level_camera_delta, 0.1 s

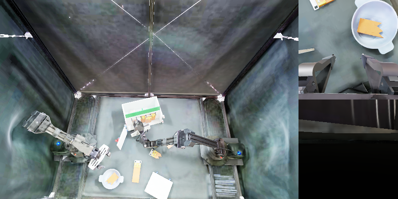R -80 1220 440, -41 21 89, -90 1 -43, 12. L -256 1149 143, 22 97 -12, -51 1 -86, 53. Camera 1242, 1 89 46, 100 -2 0

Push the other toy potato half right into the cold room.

R498496511501501501499 L500500500500500500501
